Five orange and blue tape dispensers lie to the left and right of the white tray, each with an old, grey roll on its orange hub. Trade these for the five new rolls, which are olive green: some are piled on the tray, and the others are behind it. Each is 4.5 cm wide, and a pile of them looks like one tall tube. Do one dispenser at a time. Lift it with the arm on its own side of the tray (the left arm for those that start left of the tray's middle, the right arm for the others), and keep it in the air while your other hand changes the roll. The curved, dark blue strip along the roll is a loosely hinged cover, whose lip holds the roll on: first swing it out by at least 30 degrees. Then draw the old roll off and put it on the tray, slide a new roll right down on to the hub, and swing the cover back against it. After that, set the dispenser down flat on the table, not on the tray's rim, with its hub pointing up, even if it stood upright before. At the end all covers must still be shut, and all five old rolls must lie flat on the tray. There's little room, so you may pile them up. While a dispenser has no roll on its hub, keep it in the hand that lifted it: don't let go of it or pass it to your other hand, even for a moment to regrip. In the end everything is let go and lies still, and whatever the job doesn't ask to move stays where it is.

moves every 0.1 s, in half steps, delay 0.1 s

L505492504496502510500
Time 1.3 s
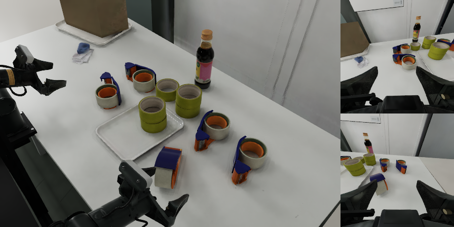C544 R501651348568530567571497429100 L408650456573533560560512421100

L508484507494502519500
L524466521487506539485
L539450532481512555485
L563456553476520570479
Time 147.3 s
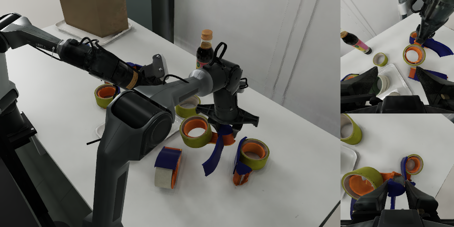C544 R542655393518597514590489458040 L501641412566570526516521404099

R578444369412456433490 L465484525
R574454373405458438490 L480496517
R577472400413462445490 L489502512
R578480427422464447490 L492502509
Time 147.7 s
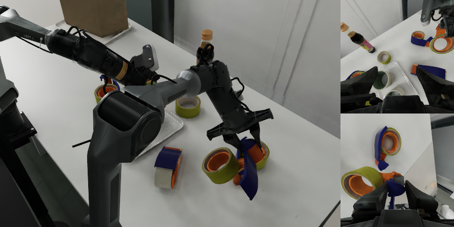C544 R555648371554581477583445501040 L495636415566570526516521404099

R564484460446472461490 L492502509
R549492487466480472490 L493502508
R527488497488492484490 L498500506
R512484495501500490490
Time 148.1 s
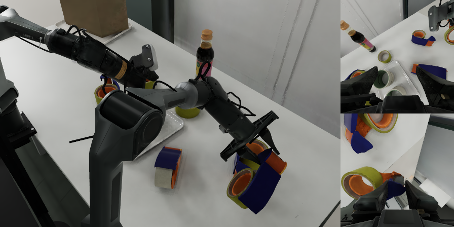C544 R563647363570562466571435528040 L494637416565571526516521404099

R490470484526520491490
R474456475550538491490
R449460479578562494490
R435472483592578498490
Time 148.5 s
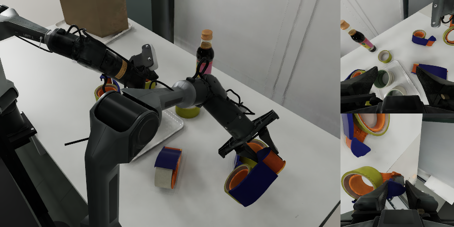C544 R561645363570564468570431515040 L494637416565571527517521404099

R423506512595590504490
R420532542596594510490
R420556573589600514490
R420568594583604517490
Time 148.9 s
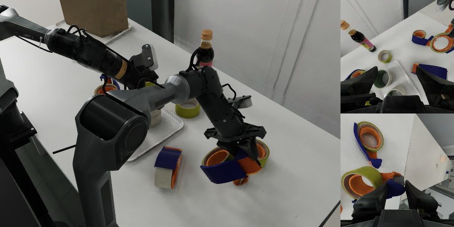C544 R547647365551582476559446441040 L494637416565571527517521404099

R426574608574610519490
R431576612568614523490
R442566617561620524490
R451556619558622525490
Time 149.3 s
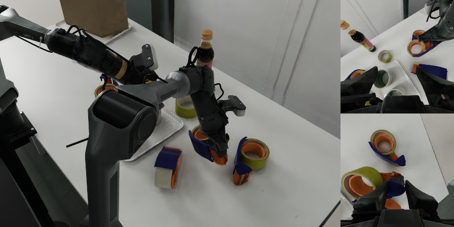C544 R534660382529595487512483402040 L494637416565571527517521404099

R464538617553620525490
R473524612548616527490
R486508592538590520490
R495500570529568515490
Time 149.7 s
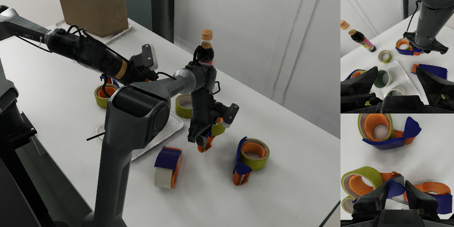C544 R526668400510600499449504414040 L494637416565571527517521404099

R504496541516536506490
R509494524510518501490
R511494515505506497490
R512494511504502495490
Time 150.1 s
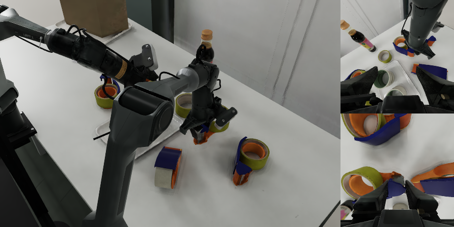C544 R525669405505600505431507428040 L494637416565571527517521404099

R512494511504500495490
R511494509504500495490
R509494508
R509496505
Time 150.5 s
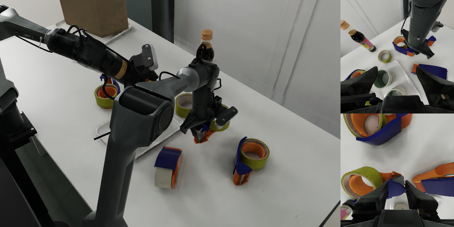C544 R525668406505600506430507429040 L494637416565571527517521404099

R506496502
R504498501
hold
hold
